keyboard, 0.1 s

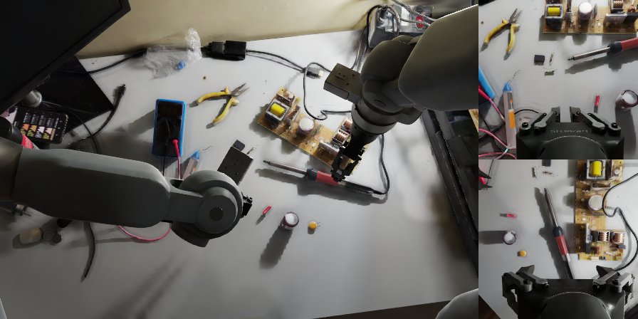R 211 870 313, -2 100 -6, 55 6 83, 101. L -8 931 262, 13 94 32, 86 5 -51, 17. Camera 999, 0 94 34, 100 0 0

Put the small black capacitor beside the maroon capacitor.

L> a9 w1 q2
